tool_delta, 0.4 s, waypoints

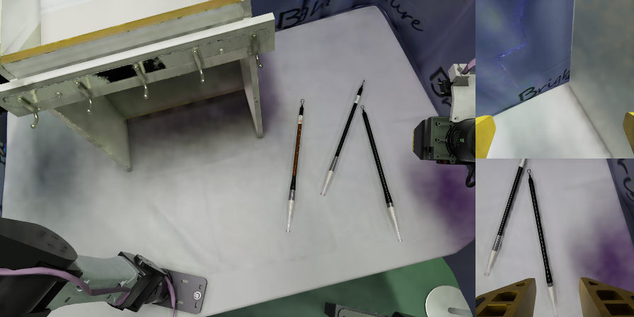R 267 534 212, -2 93 38, 100 4 -4, 32. L -460 414 313, 15 55 82, 98 3 -20, 94. Camera 719, -10 93 34, 99 11 0

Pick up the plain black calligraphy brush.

R509459634504503481499
